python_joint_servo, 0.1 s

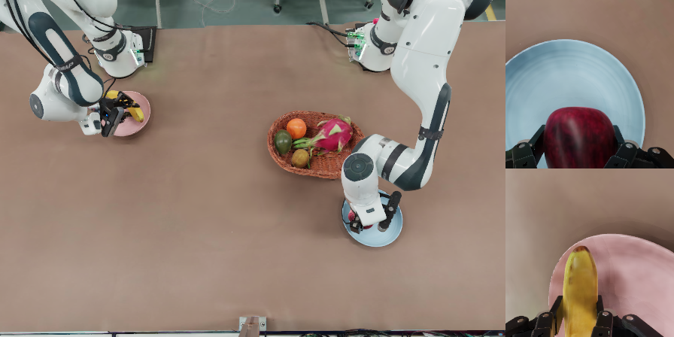R joints -24 6 23 -159 31 131 -74, 236 -443 35, -44 43 -79, 56 -56 -61, 35. L joints -21 39 2 -99 30 139 -101, 668 376 38, 17 31 -94, 87 -49 0, 69. Camera 862 33 1045, -35 -2 -94, 1 100 -2
right.servo_j([-0.427, 0.102, 0.397, -2.783, 0.549, 2.290, -1.288])
right.gripper.move(0.035)
left.servo_j([-0.363, 0.688, 0.031, -1.720, 0.529, 2.427, -1.762])
left.gripper.move(0.069)

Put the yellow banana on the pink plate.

right.servo_j([-0.430, 0.105, 0.395, -2.775, 0.541, 2.281, -1.294])
right.gripper.move(0.000)
left.servo_j([-0.360, 0.694, 0.028, -1.718, 0.525, 2.433, -1.761])
left.gripper.move(0.028)
